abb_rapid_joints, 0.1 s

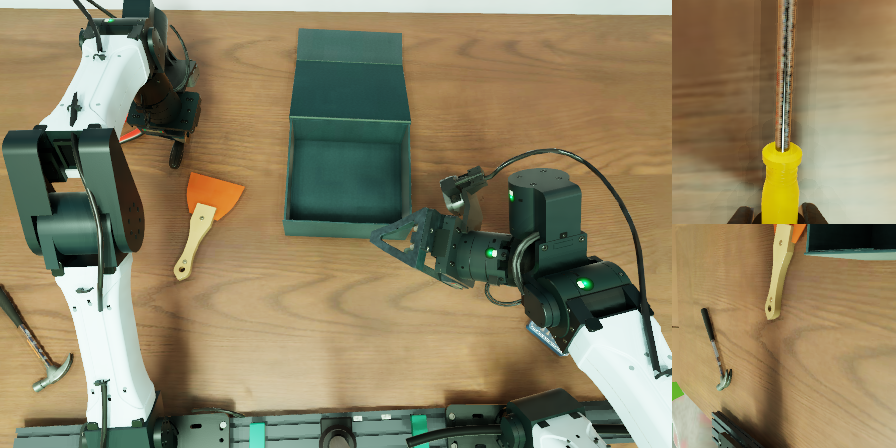R joints 14 61 38 -26 -46 40, 232 -75 189, 25 82 -52, -1 -54 -84, 97. L joints 0 141 118 -65 3 10, 482 253 30, 2 -4 -100, -15 -99 3, 15. Camera 63 29 785, 32 -4 -95, -3 -100 4
T_ROB_R: MoveAbsJ [14.0,60.8,37.8,-26.1,-46.0,40.4], vmax, fine, tool0;
T_ROB_R: g_MoveTo 97.0;
T_ROB_L: MoveAbsJ [-0.4,140.6,117.7,-64.7,3.5,10.2], vmax, fine, tool0;
T_ROB_L: g_MoveTo 15.1;

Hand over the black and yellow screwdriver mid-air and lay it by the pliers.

T_ROB_R: g_MoveTo 99.2;
T_ROB_L: MoveAbsJ [0.3,142.2,116.0,-64.4,1.3,10.9], vmax, fine, tool0;
T_ROB_L: g_MoveTo 0.0;
